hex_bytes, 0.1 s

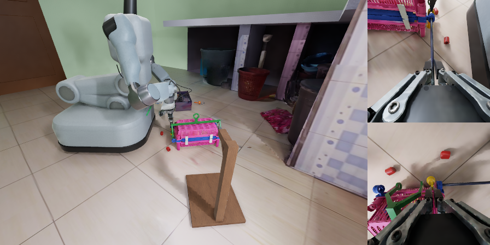R -89 612 1013, 6 100 3, -13 -2 99, 5. L -112 624 1193, 2 73 -68, -99 -9 -13, 8. Camera 712, 0 49 87, 100 0 0

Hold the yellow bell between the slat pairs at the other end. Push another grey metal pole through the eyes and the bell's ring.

800800800800800800FFF81F80381F800800800FFF
